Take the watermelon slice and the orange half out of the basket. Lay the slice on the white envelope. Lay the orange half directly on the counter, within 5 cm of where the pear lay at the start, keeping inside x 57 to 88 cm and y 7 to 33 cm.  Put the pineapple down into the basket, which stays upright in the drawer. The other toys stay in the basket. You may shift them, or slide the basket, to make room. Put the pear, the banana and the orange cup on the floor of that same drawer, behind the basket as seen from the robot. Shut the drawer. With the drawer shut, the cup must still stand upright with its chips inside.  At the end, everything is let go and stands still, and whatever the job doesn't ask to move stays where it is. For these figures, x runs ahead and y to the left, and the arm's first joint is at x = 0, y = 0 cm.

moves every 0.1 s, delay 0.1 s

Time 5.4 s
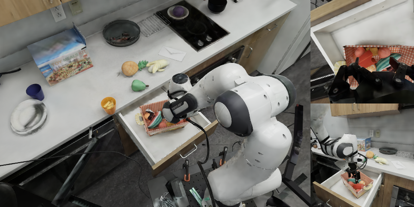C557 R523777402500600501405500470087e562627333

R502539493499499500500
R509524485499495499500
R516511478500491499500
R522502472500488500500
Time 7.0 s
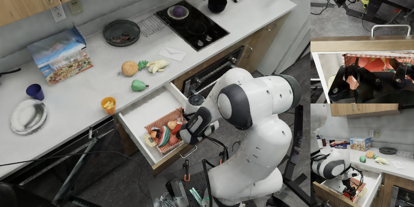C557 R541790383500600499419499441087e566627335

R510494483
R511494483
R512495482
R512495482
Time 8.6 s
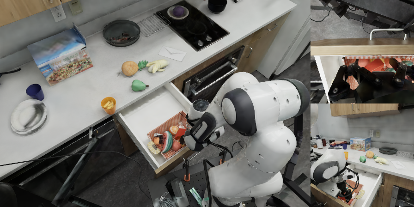C557 R545789375500600500420500440087e567625330

R498500505
R498500505
R498500505
R498500505
R498500505
R498500505
R498500504
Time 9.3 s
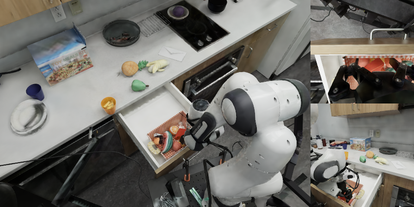C557 R545788376501600499420500440087e567625329

R498501502
R499502500
R499502499
R499502499
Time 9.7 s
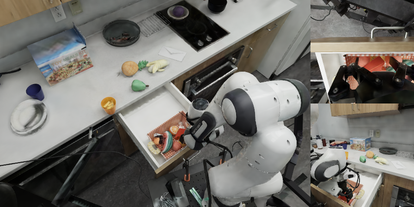C557 R545788377501600500420500440087e567625330

R499502499
R499502499
hold
hold
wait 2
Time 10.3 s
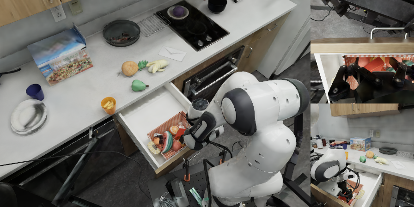C557 R545789376501600499420500440087e567625330

R495489505
R490478509
R487475511501505501468
R488473511501509501468
R488478508500515502472
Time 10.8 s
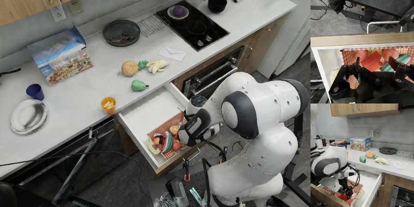C557 R541786379498600499417498444079e566624328

R488483505499519502482
R485487504499522503491
R482490504499525503500
R479492503499526503500
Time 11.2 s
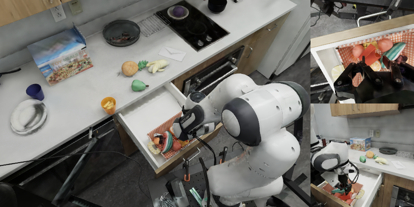C557 R536782382494600499408495461055e565623324

R477492503498527503500
R477493502498525503500
R479495502498523503500
R482496501498519503500
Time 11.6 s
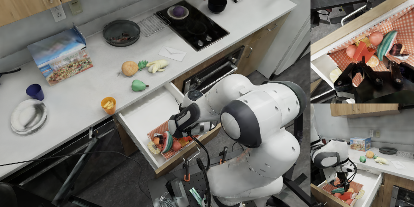C557 R530780383491600501401491486055e564623323

R488498500498513502500
R490499500498511502500
R490499500498511502500
R489499500499512502500
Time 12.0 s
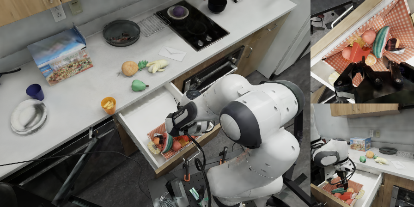C557 R526779384488599501401488500055e563623323

R487499501499512502500
R487499501499512501500
R490499501500508501500
R494499500500505501500
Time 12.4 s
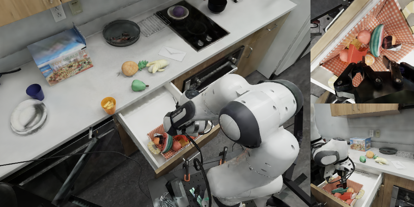C557 R524779384487599501401487510055e563623324

R497500500500503500500
R498500500
R498500500
R498500500
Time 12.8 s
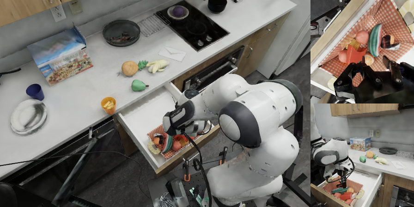C557 R523779384486599501402486513055e562623324

hold
hold
hold
hold
